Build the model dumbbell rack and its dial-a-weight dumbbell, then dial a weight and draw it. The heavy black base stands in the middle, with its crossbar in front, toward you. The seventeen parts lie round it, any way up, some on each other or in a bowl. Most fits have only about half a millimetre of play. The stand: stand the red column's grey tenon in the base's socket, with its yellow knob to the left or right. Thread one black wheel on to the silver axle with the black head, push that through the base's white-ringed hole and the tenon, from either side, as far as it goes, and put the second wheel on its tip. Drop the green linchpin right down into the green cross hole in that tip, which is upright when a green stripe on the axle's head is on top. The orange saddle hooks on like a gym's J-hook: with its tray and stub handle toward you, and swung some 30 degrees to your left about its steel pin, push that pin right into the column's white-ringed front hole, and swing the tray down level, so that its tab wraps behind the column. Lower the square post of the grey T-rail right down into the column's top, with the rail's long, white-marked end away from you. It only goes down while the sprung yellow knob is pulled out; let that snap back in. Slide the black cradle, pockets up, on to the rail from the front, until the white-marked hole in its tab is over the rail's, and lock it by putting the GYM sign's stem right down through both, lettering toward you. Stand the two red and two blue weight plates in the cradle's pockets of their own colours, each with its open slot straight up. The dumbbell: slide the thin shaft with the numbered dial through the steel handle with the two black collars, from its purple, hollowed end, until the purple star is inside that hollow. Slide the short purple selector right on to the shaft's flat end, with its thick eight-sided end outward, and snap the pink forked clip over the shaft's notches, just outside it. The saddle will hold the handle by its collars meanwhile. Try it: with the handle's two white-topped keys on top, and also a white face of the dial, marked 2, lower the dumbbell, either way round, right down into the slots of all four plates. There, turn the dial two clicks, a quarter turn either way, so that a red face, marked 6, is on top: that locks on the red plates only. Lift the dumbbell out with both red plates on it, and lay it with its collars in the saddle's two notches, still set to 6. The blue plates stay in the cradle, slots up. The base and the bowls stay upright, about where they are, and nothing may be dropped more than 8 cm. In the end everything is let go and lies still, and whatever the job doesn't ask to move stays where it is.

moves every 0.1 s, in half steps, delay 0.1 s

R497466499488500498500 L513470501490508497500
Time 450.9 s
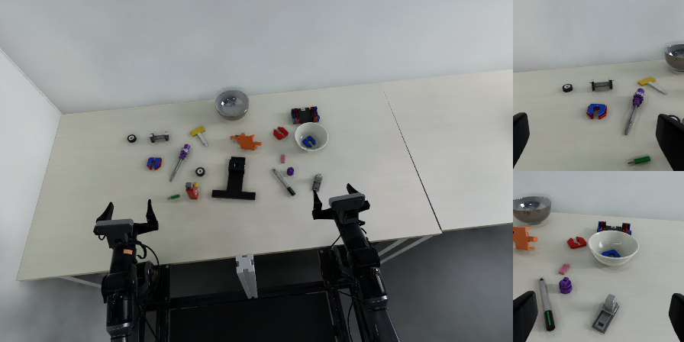C562 R553703344483531594598498519100 L404697329485521597598513512100

R493430499480498498500 L527440502481514495500
R486404497470496495500 L536418503471520492500
R482400499467492494500 L539412501467522494500
R477408496465490493500 L539420501465522493500
R475414497463488494500 L538424502463520494500
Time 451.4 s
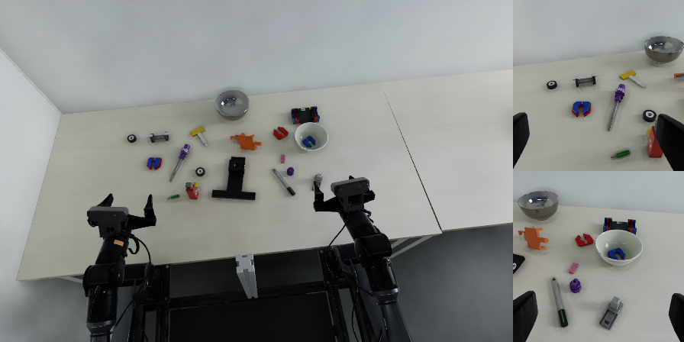C562 R551685343481547586598500522100 L411682329498538593599510498100

R471416499462484492500 L536428503462518496500
R466418501463482494500 L536430503462518498500
R476448499474486495500 L529446501470514500500
R487480499486490497500 L524464501478512498500
R496500500492496497500 L520478501484508498500
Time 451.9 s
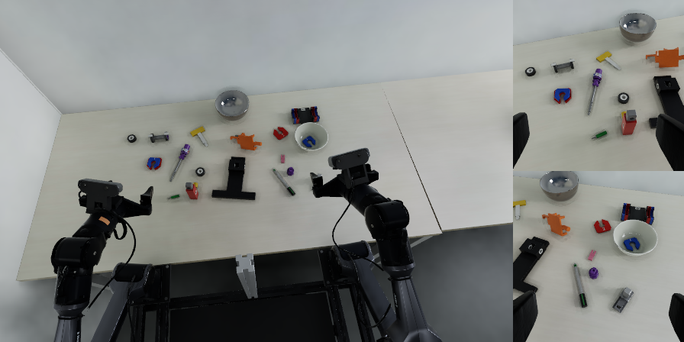C562 R546670342475562574595502530100 L415669329506556583599508487100

R499504503 L518482501487508499500
R500500504 L516482502489506500500
R500500506 L514482503491506499500
R502500504 L510482503491504499500
L505486502492502501500
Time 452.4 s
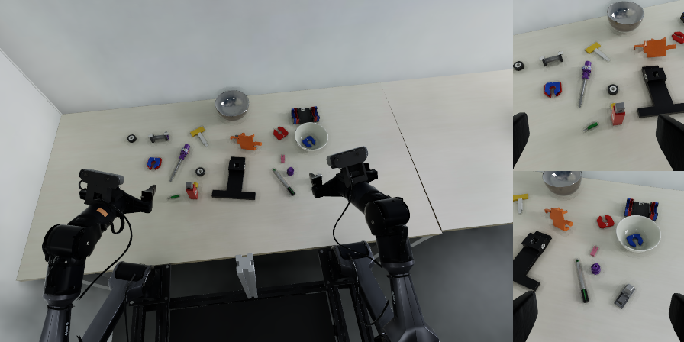C562 R545671342475565572595502532100 L418666329511562577598506481100

L505490502
L503494501
L501496502
L501496502
L502496504
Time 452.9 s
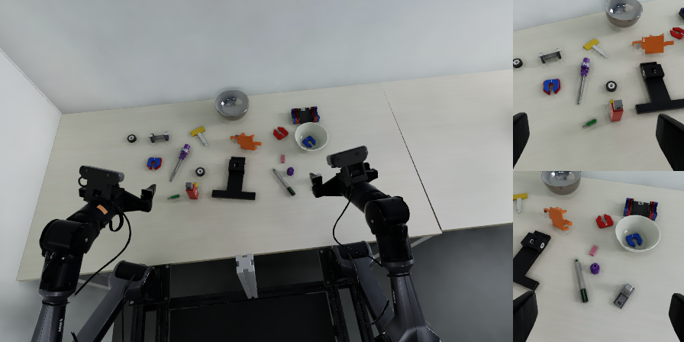C562 R545671343475565572595501532100 L419665329511565575598506481100

L501496502
hold
hold
hold
hold
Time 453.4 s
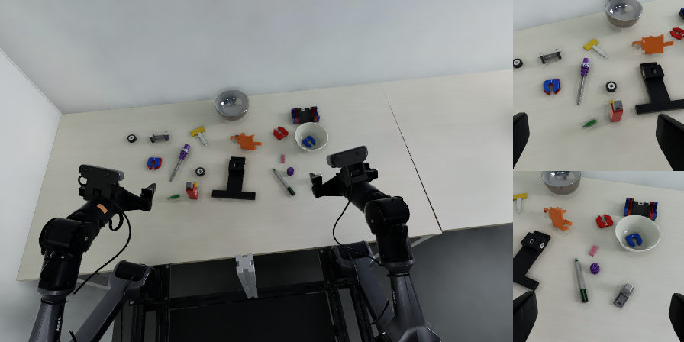C562 R545671343475565572595501532100 L419664330511565575598506481100

L510516524490500497460
L520530548479500496460
L525532555477500496460
L529538555476498495479
L530544557474498495492
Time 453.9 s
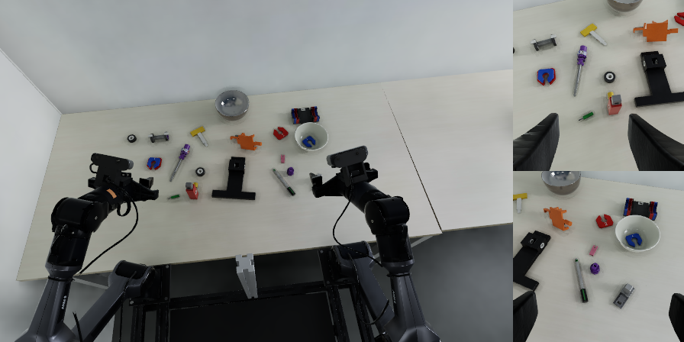C562 R545671343475565572595501532100 L422670337511575565598502480046

L524540548479496496500
L524546548480496498500
L528552547478496498500
L527552545478496498500
L525558544478496498500
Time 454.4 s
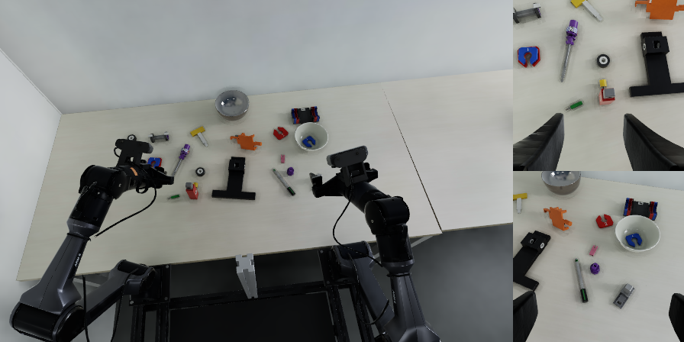C562 R545671343475565572595501532100 L426681345510586550599498483046

L524564542476496499500
L525562540478496498500
L527566534476496499500
L528572532476494499500
L529572529476494499500
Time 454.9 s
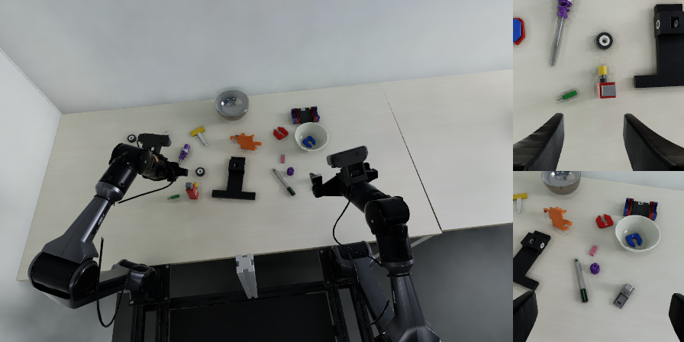C562 R545671343475565572595501532100 L430696353506595532599498486046

L527574524476494499500
L525576520476494499500
L524572516478494498500
L520548511486496497500
L516538508490496497500
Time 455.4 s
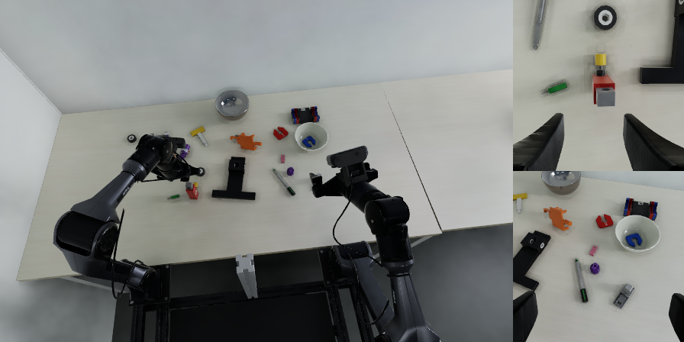C562 R545671343475565572595501532100 L434713356502599511600499491046

L516534507491496499500
L515534505491496499500
L512530504493496499500
L510524504495496498500
L510520504497498497500
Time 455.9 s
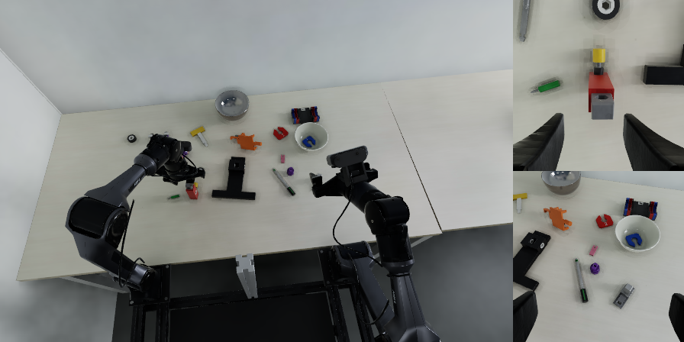C562 R545671343475565572595501532100 L435719356501600505600500493046

L510516504497498497500
L510516504497498497500
L510516504497498497500
L510514503
L510508503
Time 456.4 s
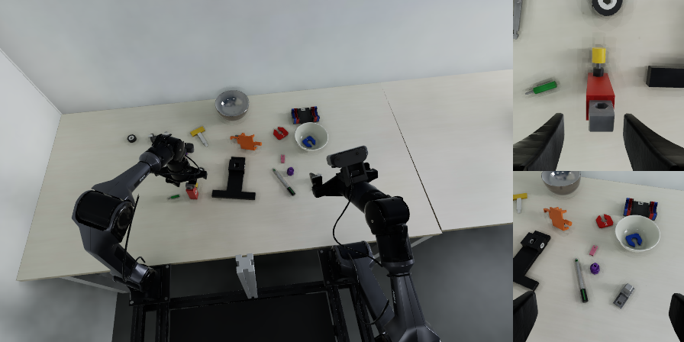C562 R545671343475565572595501532100 L436723357500600501600500493046

L510502503
L507500501
L507500501
L507500501
L504500500
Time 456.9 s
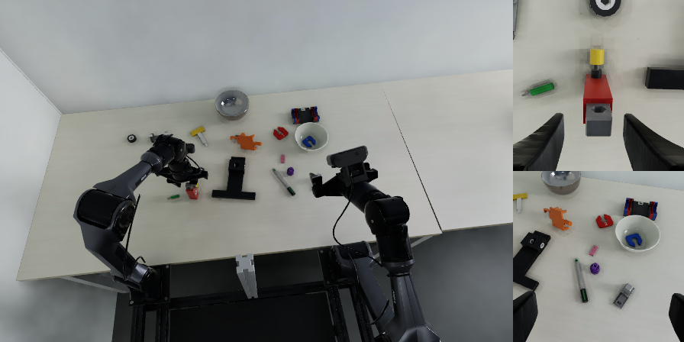C562 R545671343475565572595501532100 L436724357500600501600500494046

hold
hold
hold
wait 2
L498510496498500501500
L499520498
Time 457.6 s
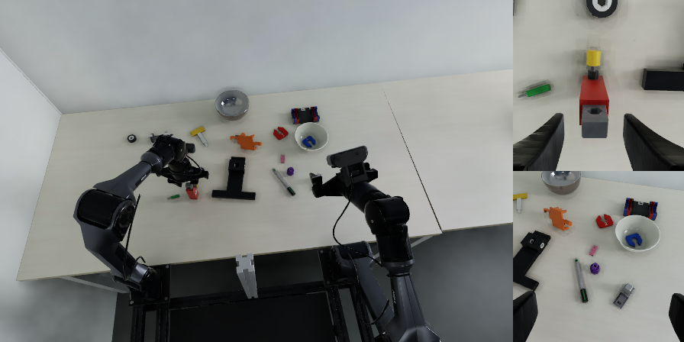C562 R545671343475565572595501532100 L437724357501600501600499494046

L499528498
L500534500
L500534500
L500532500
L500526500
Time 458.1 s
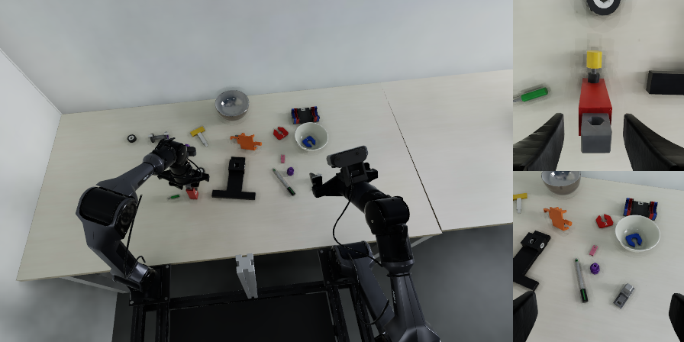C562 R545671343475565572595501532100 L437730357501600501600499494046

L500518500
L500518500
L500520500
L499522498
L499520498
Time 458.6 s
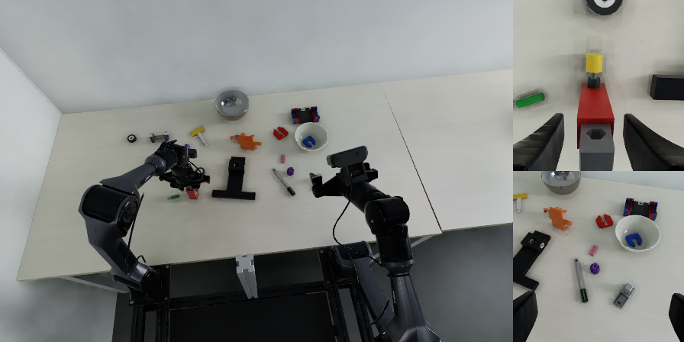C562 R545671343475565572595501532100 L437732357502600501600499494046

L499514498
L499510498
L499506498
L499506498
L499506498
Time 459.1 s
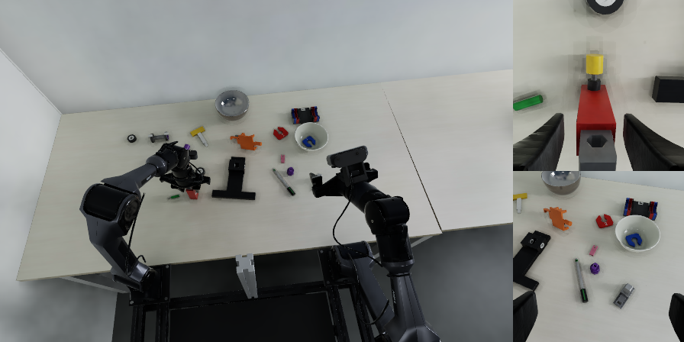C562 R545671343475565572595501532100 L437734357502600501600499494046

L499506498
L499504498
hold
hold
L500500500501498502460
L500500500501500502460
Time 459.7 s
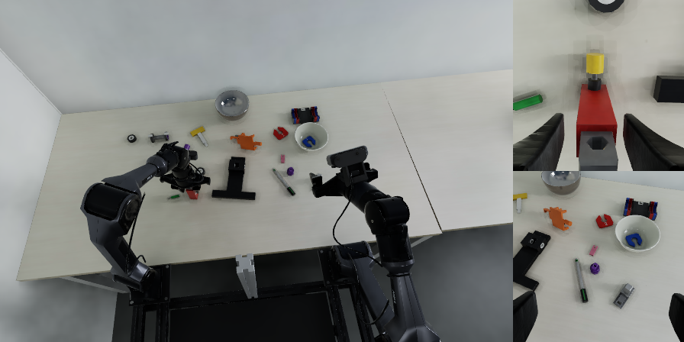C562 R545671343475565572595501532100 L437734357501600501600499494039

L500500500501500502468
L500500500500500500475
L500500500500500500475
L500500500500500500475
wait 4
R487516521485502506460 L500484500
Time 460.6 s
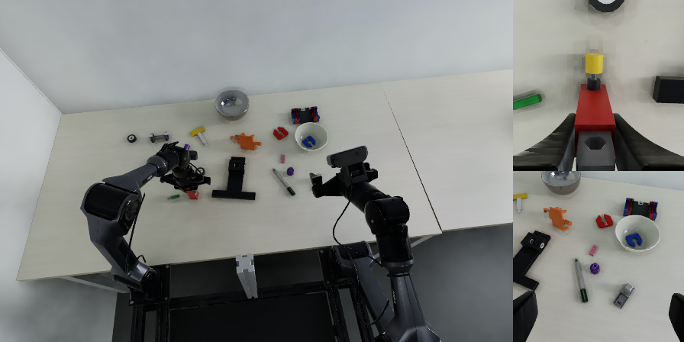C562 R545671343475565572595501532100 L437735357501600501600499495026

R475532540472504511460 L500468500
R464544543464504517462 L500454500
R454546536462506524481 L501442502
R447540524464506528493 L517450515516510496490
R444536516465508530500 L535462527529520492490
